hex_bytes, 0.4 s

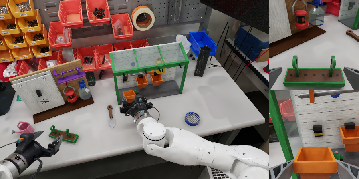R -42 681 583, -31 27 91, 95 12 29, 55. L -367 674 384, 25 46 85, 96 0 -28, 82. Camera 774, -3 73 69, 100 3 0

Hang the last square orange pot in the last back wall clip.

81D84C9B177F7BF6FFD567D98067F88127F9800000
